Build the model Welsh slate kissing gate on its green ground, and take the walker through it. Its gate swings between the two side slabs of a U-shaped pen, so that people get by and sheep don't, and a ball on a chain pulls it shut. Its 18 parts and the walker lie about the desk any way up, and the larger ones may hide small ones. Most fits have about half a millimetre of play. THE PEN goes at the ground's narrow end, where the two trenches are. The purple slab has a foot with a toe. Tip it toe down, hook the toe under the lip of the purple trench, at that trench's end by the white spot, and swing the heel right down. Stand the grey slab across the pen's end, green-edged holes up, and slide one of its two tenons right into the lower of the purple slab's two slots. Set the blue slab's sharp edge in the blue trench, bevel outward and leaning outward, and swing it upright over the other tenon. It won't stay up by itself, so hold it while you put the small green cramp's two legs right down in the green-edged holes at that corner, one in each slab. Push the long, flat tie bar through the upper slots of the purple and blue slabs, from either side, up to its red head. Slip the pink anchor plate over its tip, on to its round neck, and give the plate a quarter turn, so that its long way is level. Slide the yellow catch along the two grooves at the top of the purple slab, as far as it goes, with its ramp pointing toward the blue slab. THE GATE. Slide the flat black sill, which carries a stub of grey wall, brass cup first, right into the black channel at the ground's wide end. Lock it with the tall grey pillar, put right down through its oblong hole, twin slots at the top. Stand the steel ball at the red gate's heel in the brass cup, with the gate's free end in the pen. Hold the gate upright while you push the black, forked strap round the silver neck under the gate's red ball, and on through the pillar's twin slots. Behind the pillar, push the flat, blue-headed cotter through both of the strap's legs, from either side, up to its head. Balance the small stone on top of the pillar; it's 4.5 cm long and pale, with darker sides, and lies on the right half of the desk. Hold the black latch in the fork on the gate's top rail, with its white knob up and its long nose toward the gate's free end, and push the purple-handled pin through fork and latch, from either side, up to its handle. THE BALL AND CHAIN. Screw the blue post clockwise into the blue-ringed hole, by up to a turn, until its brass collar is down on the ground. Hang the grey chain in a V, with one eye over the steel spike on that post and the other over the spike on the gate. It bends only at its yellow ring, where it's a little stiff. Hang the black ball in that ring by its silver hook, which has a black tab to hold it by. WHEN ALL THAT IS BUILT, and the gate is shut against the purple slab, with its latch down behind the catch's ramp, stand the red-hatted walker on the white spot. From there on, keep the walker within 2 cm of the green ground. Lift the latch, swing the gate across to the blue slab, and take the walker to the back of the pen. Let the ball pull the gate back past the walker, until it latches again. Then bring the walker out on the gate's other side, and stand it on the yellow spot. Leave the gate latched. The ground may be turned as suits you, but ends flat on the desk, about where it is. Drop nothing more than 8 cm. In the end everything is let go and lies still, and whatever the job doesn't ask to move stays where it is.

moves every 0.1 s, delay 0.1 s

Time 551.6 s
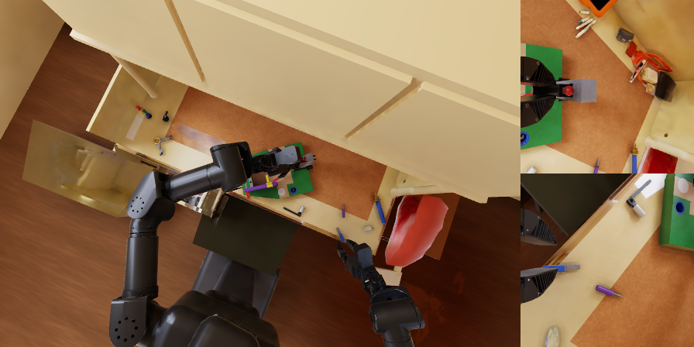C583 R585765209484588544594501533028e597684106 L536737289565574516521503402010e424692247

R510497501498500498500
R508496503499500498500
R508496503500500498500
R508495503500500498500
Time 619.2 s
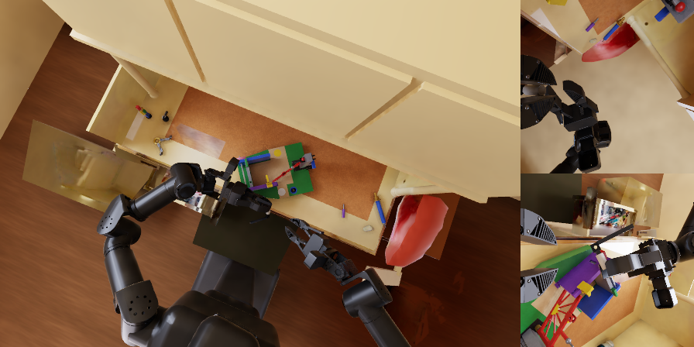C583 R529740232437555555547471583028e600682122 L511734246592499460476419446012e385722228

R509503500497505499500
R512503501496506500500
R513504501496506500500
R513504501497506499500
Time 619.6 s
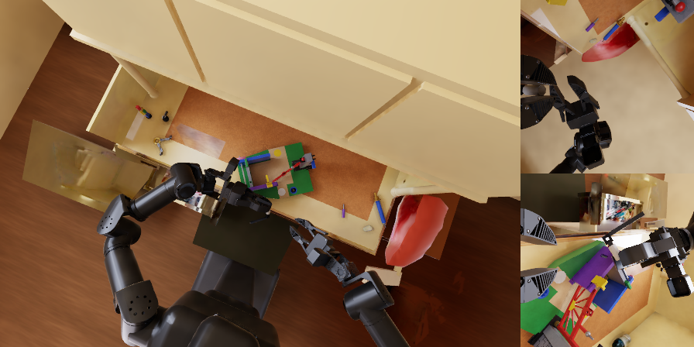C583 R533742232442558557554475580028e600682120 L511734246592499460476419446012e385722228

R514504500496506499500
R513504500496506500500
R513504501497506500500
R514505501497506499500
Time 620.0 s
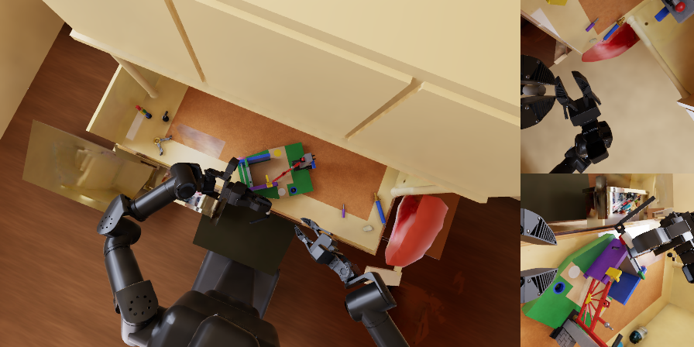C583 R539745232447562558561480577028e600682119 L511734246592499460476419446013e385722228

R515504501496506499500
R515504501496506499500
R512502502498504499500
R511503501498504500500
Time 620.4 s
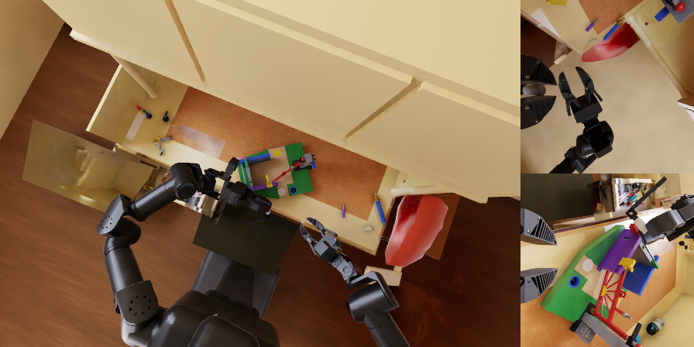C583 R544747232453566559566483573028e599682119 L511734246592499460476419446013e385722228

R514504501497506500500
R516505501496506499500
R515504501496506499500
R514504501497506499500
